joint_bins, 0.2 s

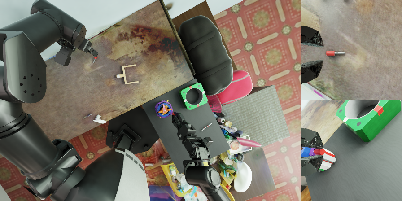R joints 97 -123 -83 -132 155 -38 -30, 389 -42 87, 18 54 -82, -90 -26 -36, 14. L joints 46 143 -20 -77 -38 -44 20, 339 558 61, -9 -2 -100, -21 98 0, 29. Camera 416 173 819, -8 -7 -99, 66 -75 0

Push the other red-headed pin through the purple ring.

128 128 128 128 128 128 128 0 127 128 128 128 128 128 128 79
